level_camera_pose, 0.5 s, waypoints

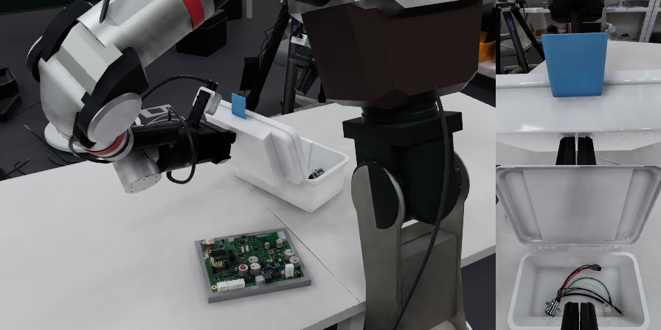R 123 463 1107, -48 71 -52, -73 0 68, 0. L -40 498 934, 66 24 71, 73 0 -68, 0. Camera 691, 0 52 86, 100 0 0
R531616527452571448427500568000 L490624484566524571573500432000

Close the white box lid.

R530616527446561442427500568000 L504615498564534569573500432000
